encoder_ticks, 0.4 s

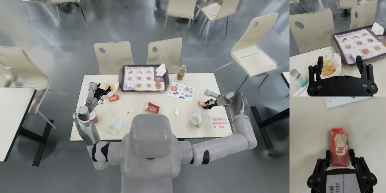R joints 62 71 -83 -59 35 4 63, 438 -463 31, 23 41 -88, 87 -50 0, 40. L joints 5 14 -29 -126 -4 49 -47, 462 316 243, 92 -28 -26, -28 -96 1, 70. Camera -111 24 1198, 46 1 -89, 2 -100 1
2757,2857,1102,1372,2441,2098,2767,40,2101,2203,1719,618,1999,2605,1518,70

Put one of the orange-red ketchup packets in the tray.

2779,2849,1123,1282,2479,2226,2705,0,2101,2203,1719,618,1999,2605,1518,70
